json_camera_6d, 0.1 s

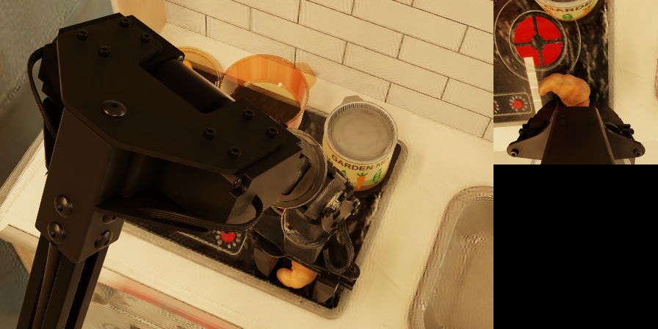R 45 92 709, 0 48 88, 87 43 -24, 42. Camera 681, 0 -48 -88
{"arm": {"position": [0.045, 0.092, 0.709], "rotation": [0.494, -0.761, 0.421, 0.870, 0.433, -0.237], "gripper": 0.042}}

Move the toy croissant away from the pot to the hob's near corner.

{"arm": {"position": [0.044, 0.081, 0.689], "rotation": [0.493, -0.762, 0.420, 0.870, 0.433, -0.237], "gripper": 0.044}}
